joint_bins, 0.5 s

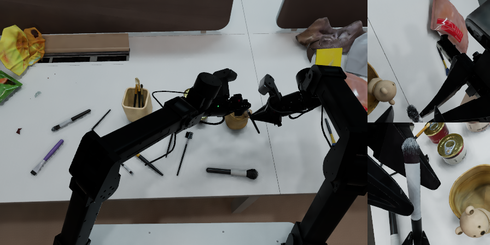R joints -7 114 94 -79 -52 -66, 368 -209 136, -3 81 -59, 80 -33 -50, 7. L joints -44 126 100 -5 23 -43, 393 -176 158, 27 -84 -47, -37 -54 75, 33. Camera -10 7 849, 45 0 -89, -1 -100 0

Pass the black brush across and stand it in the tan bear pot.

128 128 128 128 128 128 0 127 132 131 130 127 127 0
